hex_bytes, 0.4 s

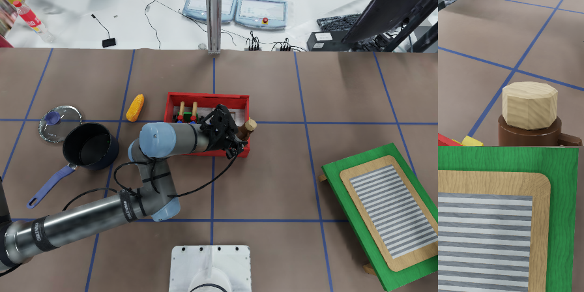R 647 538 90, -9 100 -2, 93 9 35, 43. L 77 614 270, 69 65 32, 41 1 -91, 54. Camera 788, 1 93 36, 100 -1 0

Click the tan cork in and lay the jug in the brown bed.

8127F88038157F17DD80A800800800800800800D4D
